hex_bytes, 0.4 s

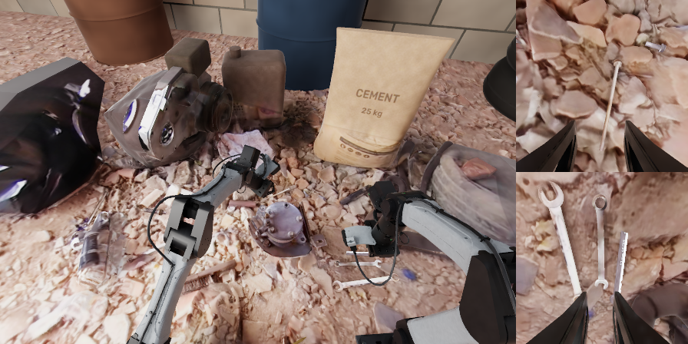R 319 739 309, -2 100 -2, -2 2 100, 25. L 21 793 585, 50 80 33, 65 -9 -76, 44. Camera 850, -2 77 64, 100 2 0

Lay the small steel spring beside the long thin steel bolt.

800800800800800800BB656E553425B0172428F8E2
